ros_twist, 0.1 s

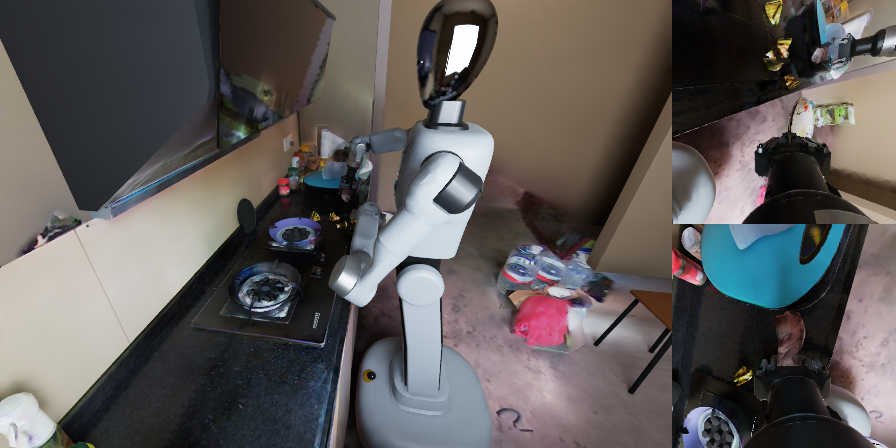R 332 -647 87, 22 -2 -98, -95 -23 -20, 46. L 135 -357 65, -13 -80 -58, -26 -54 80, 4. Camera 147 849 728, 14 -87 -48, -99 -16 0

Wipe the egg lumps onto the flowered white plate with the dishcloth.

right_twist: {linear: {x: 0.000, y: 0.000, z: 0.000}, angular: {x: 0.00, y: 0.00, z: 0.00}}
right_gripper: {position: 0.001}
left_twist: {linear: {x: 0.001, y: 0.003, z: 0.008}, angular: {x: 0.00, y: 0.00, z: 0.00}}
left_gripper: {position: 0.000}
